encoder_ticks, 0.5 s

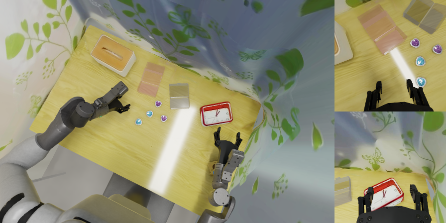R joints -22 9 4 -119 9 25 8, 466 -229 208, 95 15 -28, 16 -99 -1, 72. L joints 0 46 12 -119 -63 68 19, 407 233 133, 50 -21 -84, -39 -92 0, 50. Camera 308 -30 1096, 14 7 -99, 43 -90 0
1799,2156,2090,694,2146,2331,2134,72,2051,2573,2189,692,1332,2821,2264,50

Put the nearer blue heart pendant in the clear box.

1799,2156,2090,694,2146,2331,2134,72,1892,2596,2410,723,1071,2826,2517,49
